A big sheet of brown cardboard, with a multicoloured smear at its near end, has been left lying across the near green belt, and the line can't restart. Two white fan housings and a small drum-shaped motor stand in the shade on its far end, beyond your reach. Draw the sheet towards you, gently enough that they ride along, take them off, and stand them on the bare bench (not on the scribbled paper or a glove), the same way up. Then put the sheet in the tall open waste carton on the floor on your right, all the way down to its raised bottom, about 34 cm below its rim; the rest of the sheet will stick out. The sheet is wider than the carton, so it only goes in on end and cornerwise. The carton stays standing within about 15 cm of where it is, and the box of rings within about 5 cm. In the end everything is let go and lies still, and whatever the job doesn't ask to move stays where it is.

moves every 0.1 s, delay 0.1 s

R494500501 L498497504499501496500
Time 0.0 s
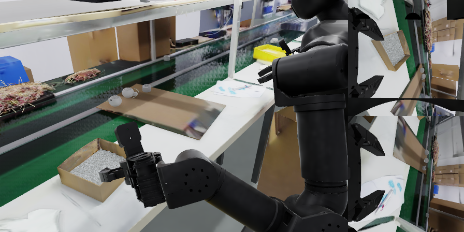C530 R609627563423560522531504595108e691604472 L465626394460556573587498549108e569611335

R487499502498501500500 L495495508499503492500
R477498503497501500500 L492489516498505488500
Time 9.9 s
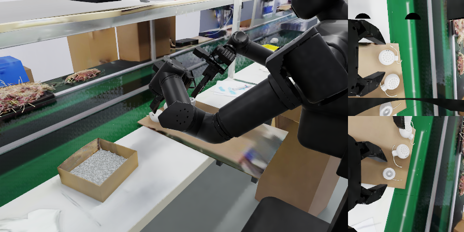C530 R529638542455587521543500590076e632589521 L486638501465587536571500570091e519593397

hold
R499498500
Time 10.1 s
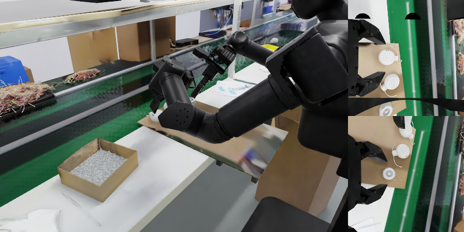C530 R529638542455587521543500590076e632589521 L486638501465587536571500570091e520593397

R499498500
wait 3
R498508502 L499506500500496500500
R496517504 L498513500500491500500
R492526505 L495525504500493499500
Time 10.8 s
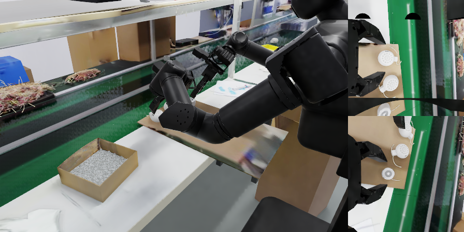C530 R528639543455586521543500590076e631589521 L485639502463586534568501573091e520594398

R489530506 L491532508500496499500
R490524504 L490527506
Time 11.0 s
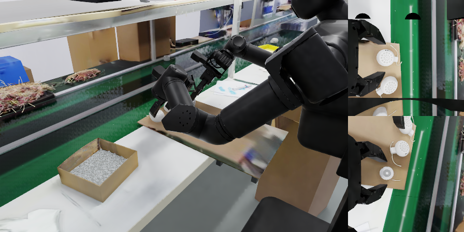C530 R526645544455587521543500590076e631589520 L483645503462586533565500576091e522595399

R492517504 L494519506
R496509502500500500460 L496508504500500500460
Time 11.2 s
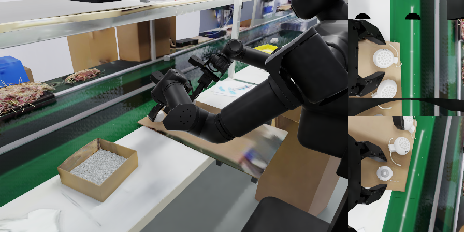C530 R524649545455587521543500590076e629589520 L482650504462587532564500577091e522595400

R499503500500500500460 L499502501500500500460e496496500
R500500500500500500460 L500499501500500500460
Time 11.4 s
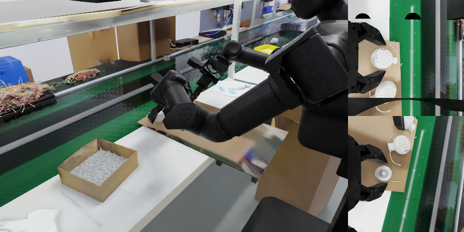C530 R523651545455587521543500590060e629589519 L481652505462587532564500577075e522594401

R500501500500500500472 L499499500500500500470
R500501500500500500472 L500499500500500500471
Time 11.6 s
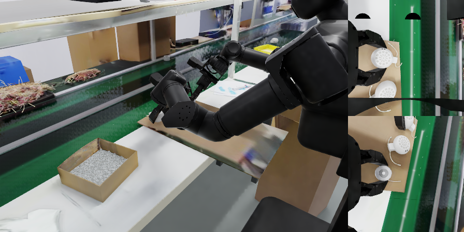C530 R523651545455587521543500590051e629589519 L481652505462587532564500577066e522594401

R500500500500500500472 L500499500500500500471
L500499500500500500471
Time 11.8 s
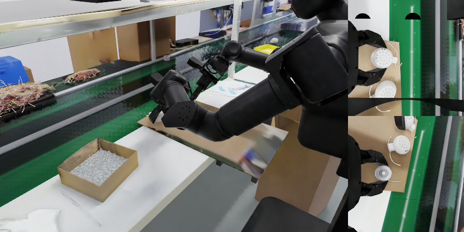C530 R523651545455587521543500590052e629589520 L481652505462587532564500577066e522594401

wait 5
R501490501 L499491499
R502481501 L499482499
R510467505 L496469493
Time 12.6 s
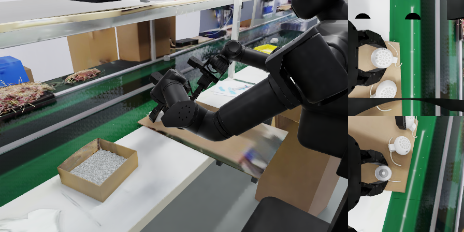C530 R524649545456587521542500591052e629589520 L481650504462587531564501577066e521593400

R520459508501502501490 L494462486
R540475515501505501490 L484475468
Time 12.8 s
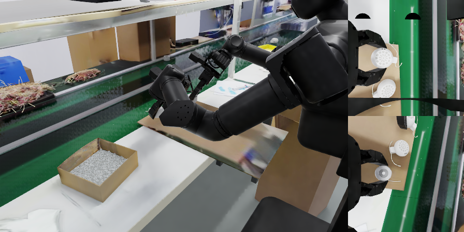C530 R527642545455587521543500590052e631588521 L481643502462587531564501577066e520592399

R555495516500506501490 L480491452
R567507519500506499490e565498508 L477504441
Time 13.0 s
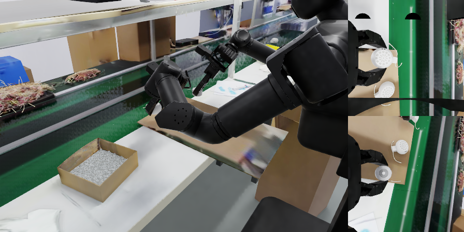C530 R535637548455586523546500589052e638588522 L477638495462587532564500577066e517592393

R566506517500506499490e567491506 L480505443
R565509518501506499490 L482510448
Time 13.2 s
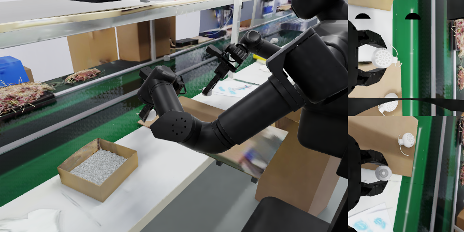C530 R548638551456586524550501587052e651588524 L472639482462587532564500577066e515593382

R562513515500505499490 L483516451
R542525510500503499490 L491525470
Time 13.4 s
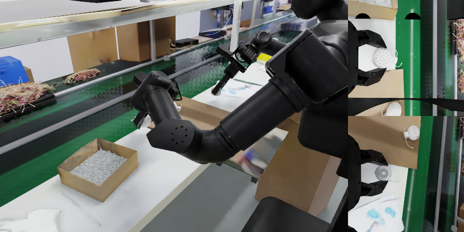C530 R560640555457586526553501585052e663586524 L468641472462587532564500577066e515593373

R521535505 L496532486
R509531498 L503527497
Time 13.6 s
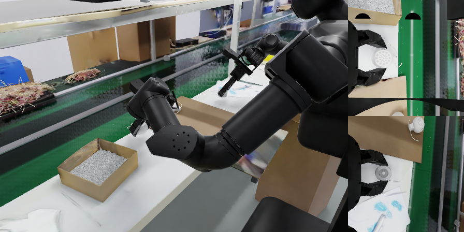C530 R567645557457586528554500584052e670585522 L466646467461586532564500577066e515594367

R504521498 L501520497
R501510499500501500518 L500509499500499500518
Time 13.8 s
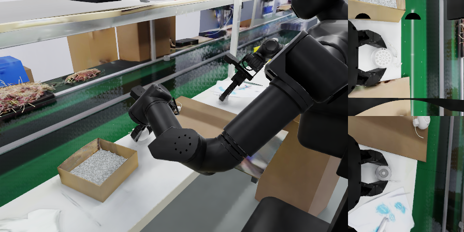C530 R568650557458586527554500584052e672586521 L467651466461587532564500577066e516595366

R501504499500501500518 L501504499500499500518
R501501499500500500515 L501502500500500500515
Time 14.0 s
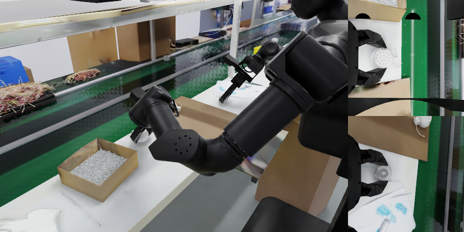C530 R569652557458586527555500584057e672587520 L466652466461587532564500577071e517595366

R500500499500500500507 L501501500500500500507
hold
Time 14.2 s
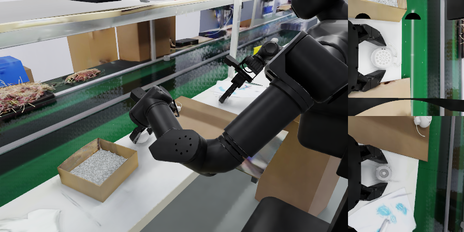C530 R569652557458586527555500584067e672587520 L466652466461586532564500577081e517595366

hold
hold
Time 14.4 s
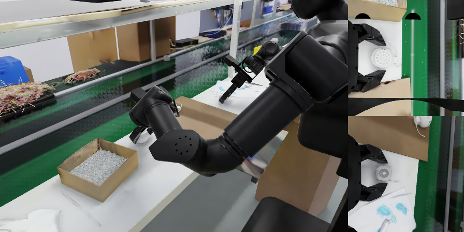C530 R569652557458586528555500584068e672587520 L467652466461587532564500577082e517595366

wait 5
R502490499 L501494499
R504481498 L502488498
R507465498 L505478496
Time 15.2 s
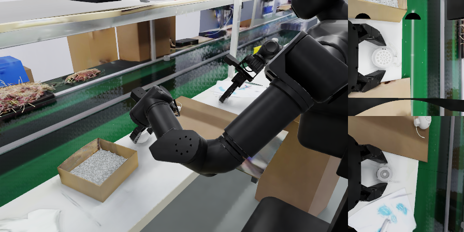C530 R569650556458587527555501583068e672586520 L467651466461587531563500577082e517595366

R509455497 L506470494
R489470510494491504500 L511464501501504500500
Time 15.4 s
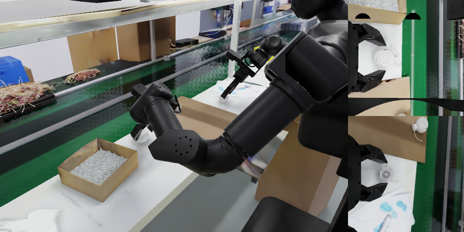C530 R571642554458587526555501583068e673584522 L468646465461587531563500577082e516594365

R468489522487483507500 L515461508502508501500
R480495525484485506495 L516476523504513502505
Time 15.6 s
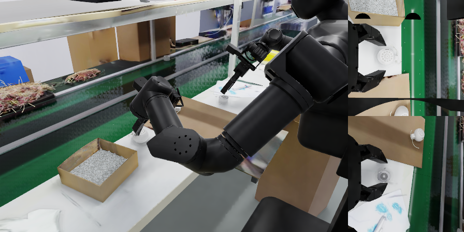C530 R567638555453587515546509588068e671580525 L472639465463587533566500575082e515593365

R492494515481485506495 L516494535505516503505
R517496505479487503491e499468516 L520504538504518502508
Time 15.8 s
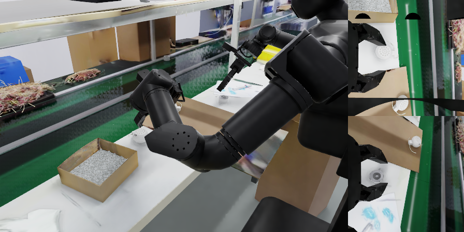C530 R563638558447585499535523591067e667577528 L474635471465585540574499568084e514592366

R534496495476488501494e506467513 L520504537504518501506
R550498489476491500492 L517503537504517502507
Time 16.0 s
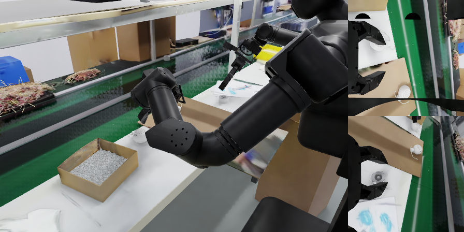C530 R566637556446582479524539589062e667571531 L479636479470583548582497557088e513591370

R556499481476494501494 L518504537504518502505
R559503476476498502492 L520505537504518502506
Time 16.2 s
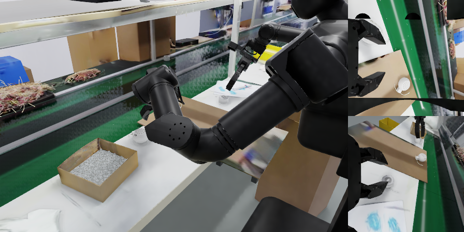C530 R576635552446575461517555581058e671566532 L482637487475580554589497546092e512590373

R559506470476501503494 L518504536504517502500
R556508467477505504492 L519505536504518502506
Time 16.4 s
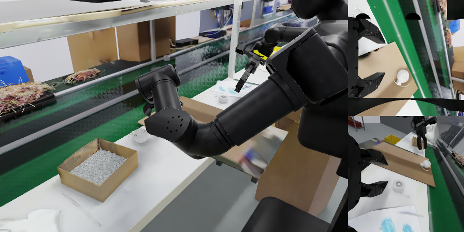C530 R586634546444564447513570570054e677561531 L486638495481578560594497533095e511589377

R552509465478509505494 L518505536504518502505
R547512463479512504493 L518506535503517502507e500495524
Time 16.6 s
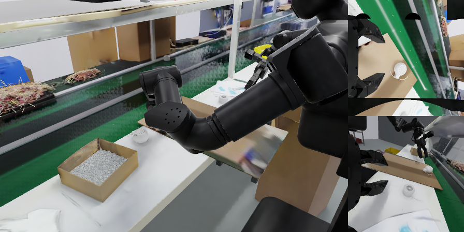C530 R595633540437550440511582557049e684555529 L490638503489575565598497520098e510587381

R544516460480514503495 L517506534503517502505e502496526
R536519460482517503500 L515505529503514501505
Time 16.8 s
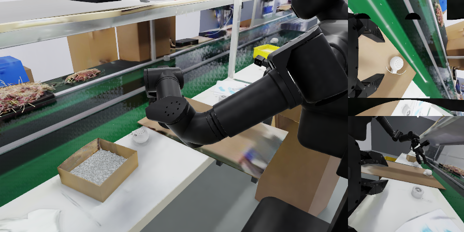C530 R602634533429537440511590543046e687547528 L494639511496573568600499507102e510586386

R530522461483519503500 L510505523502511501500
R520525463485521504500 L507504516502507501500
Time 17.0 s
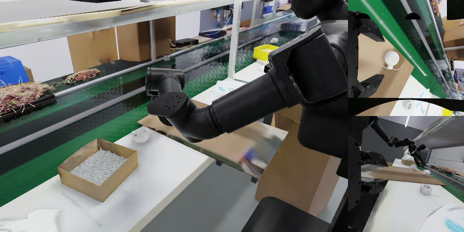C530 R607637526419526447511595530044e688544528 L497640517503572570600499497104e511585390

R513527465488522504500 L504503511501505501500
R508526466489522505500 L501502504
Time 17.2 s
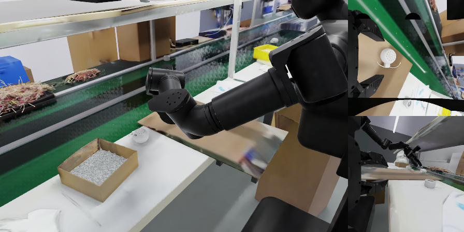C530 R610641520411519459511597520044e690546527 L499641520505571571600500492105e511584393

R505526468490522504500
R503521474492518503500
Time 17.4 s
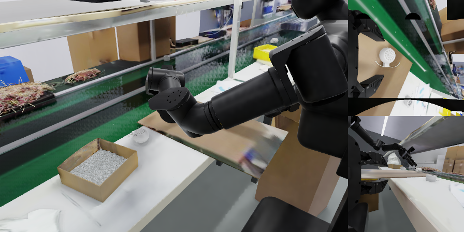C530 R610647514404513474510599511044e692552524 L499641521506571570600500491105e511584394

R502515479494514502500
R501512485496513502500
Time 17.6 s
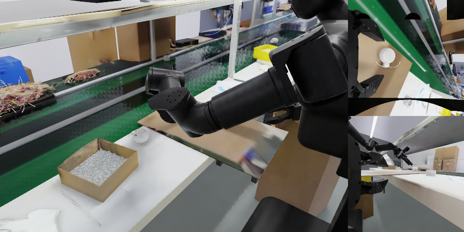C530 R610650509402509485509599505044e694558522 L499641521506571570600500491105e511584394

R501512483496512502500
R501508489497507501500
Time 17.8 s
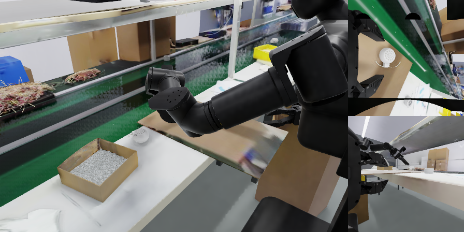C530 R610653507400508495507600502044e695562519 L499641521506571570600500491105e511584394

R501503495e505504494
Re504500497
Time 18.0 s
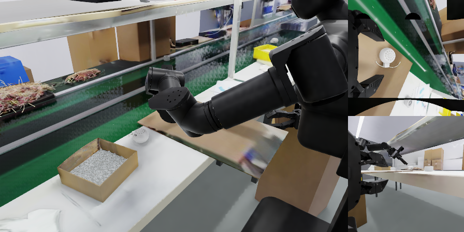C530 R610654505400507498507600500044e696565518 L499641521506571570600500491105e511584394

hold
hold
